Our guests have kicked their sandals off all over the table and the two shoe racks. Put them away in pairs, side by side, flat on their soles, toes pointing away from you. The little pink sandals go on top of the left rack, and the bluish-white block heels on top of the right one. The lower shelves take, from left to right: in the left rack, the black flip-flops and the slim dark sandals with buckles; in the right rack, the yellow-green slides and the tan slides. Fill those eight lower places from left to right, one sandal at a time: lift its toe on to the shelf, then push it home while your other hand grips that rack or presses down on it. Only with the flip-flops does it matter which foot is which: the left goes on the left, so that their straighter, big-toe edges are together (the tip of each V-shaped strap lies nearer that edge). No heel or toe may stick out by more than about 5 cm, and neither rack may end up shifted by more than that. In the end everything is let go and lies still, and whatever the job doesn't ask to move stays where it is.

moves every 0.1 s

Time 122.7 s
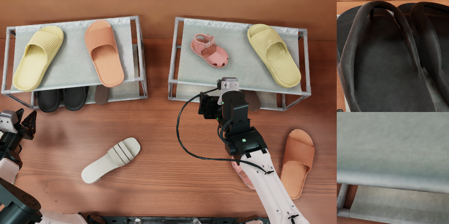C574 R539694321481563575597524504078 L371712314521527594598494479046

R528511488502498495500 L477493499508510500500
R526512488503497496500 L478493502509511500500
R528513489504497496500 L476494506510513500500
R535518486503497495500 L468494506511513500500
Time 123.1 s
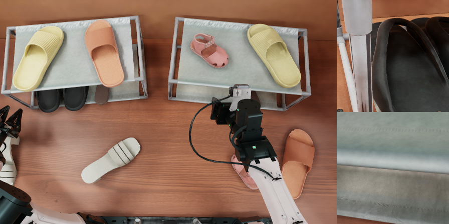C574 R550699318485562577598519504078 L360710316528520594596497472046

R525514488502497496500 L477496502509511500500
R523514488503496496500 L492498500507508500500
R525515489504496496500 L502500499505507499500
R532520487503497496500 L504502500503505499500
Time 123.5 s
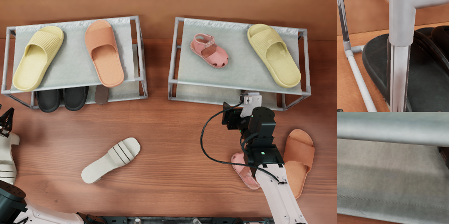C574 R561704316488560579599514505078 L355708316532515593595500467046

R522516488502497497500 L503504500502504498500
R521516488502496497500 L502505500501504498500
R524517488503496496500 L502505500501504498500
R529520487503497496500 L502504499501503499500
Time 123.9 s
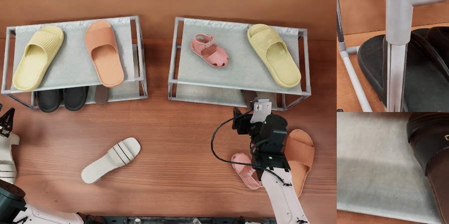C574 R571710314490557581599510505078 L355709317535514593594498465046

R520518488502497497500 L501502499
R515518489501496497500
R512519490500496498500
R513520490499497499500
